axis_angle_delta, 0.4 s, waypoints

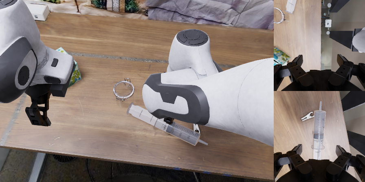R 433 -93 155, 0 0 -100, -94 34 0, 85. L 322 242 302, -2 0 -100, -100 0 2, 85. Camera 14 -15 885, 55 6 -83, 11 -99 0

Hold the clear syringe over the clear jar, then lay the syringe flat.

right position: 0.0 -0.4 -12.8; rotation: 0.08 -0.02 -1.00 3.5
